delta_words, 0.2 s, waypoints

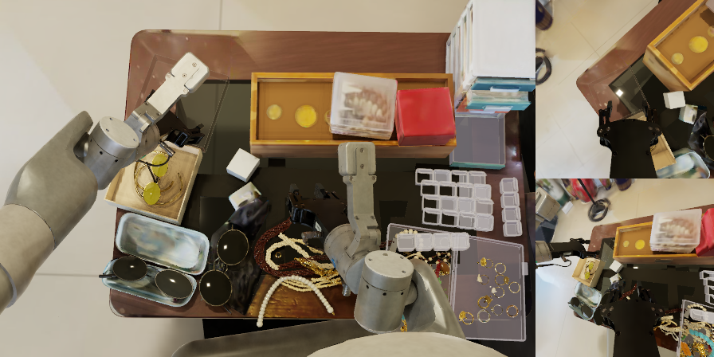R 59 1134 246, -30 71 63, 94 32 10, 32. L -141 1202 389, 28 83 48, 75 12 -65, 67. Camera 1272, 0 97 23, 100 0 0

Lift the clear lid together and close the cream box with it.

R left 70 down 15 away 29 tipnear 5 cw 2 tipleft 6 close 1 L left 37 down 2 away 2 tipnear 5 ccw 9 tipright 9 open 1
